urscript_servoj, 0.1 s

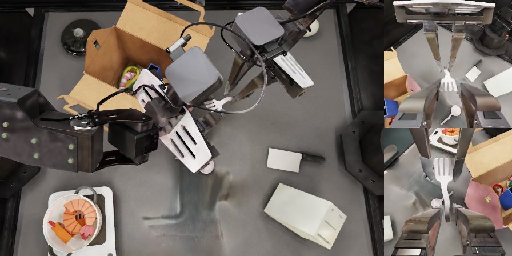R joints -27 -8 17 42 67 -74, 61 -73 251, -43 54 -72, 81 58 -5, 11. L joints -10 2 3 41 52 -61, 32 -37 277, 39 -64 -66, -82 -57 6, 21. Camera -107 -8 698, 24 1 -97, -1 -100 -1
servoj([-0.4728, -0.1456, 0.2927, 0.7245, 1.1624, -1.2902]) # right
rq_move(199) # right
servoj([-0.1703, 0.0436, 0.0525, 0.7086, 0.9117, -1.0581]) # left
rq_move(151) # left

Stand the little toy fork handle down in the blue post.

servoj([-0.4715, -0.1461, 0.2931, 0.7240, 1.1619, -1.2894]) # right
rq_move(105) # right
servoj([-0.1713, 0.0374, 0.0555, 0.7078, 0.9055, -1.0526]) # left
rq_move(255) # left
